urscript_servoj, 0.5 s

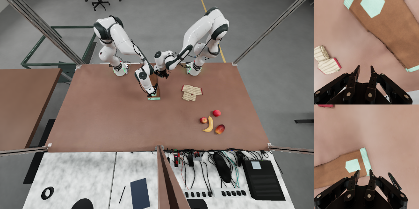R joints 68 21 -22 -120 22 143 -46, 407 -74 108, 0 14 -99, 97 -22 -3, 38. L joints -25 14 -47 -128 15 120 -42, 170 97 121, -6 27 -96, -64 -75 -17, 39. Camera 877 -12 1040, -35 1 -94, 1 100 0
servoj([1.1855, 0.3610, -0.3920, -2.0887, 0.3838, 2.4975, -0.8043]) # right
rq_move(147) # right
servoj([-0.4305, 0.2501, -0.8120, -2.2265, 0.2578, 2.0984, -0.7303]) # left
rq_move(145) # left

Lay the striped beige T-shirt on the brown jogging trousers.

servoj([1.1801, 0.5292, -0.3884, -1.9253, 0.2838, 2.4010, -0.9314]) # right
rq_move(146) # right
servoj([-0.2997, -0.0970, -0.7858, -2.5488, 0.0589, 2.2776, -0.2446]) # left
rq_move(147) # left
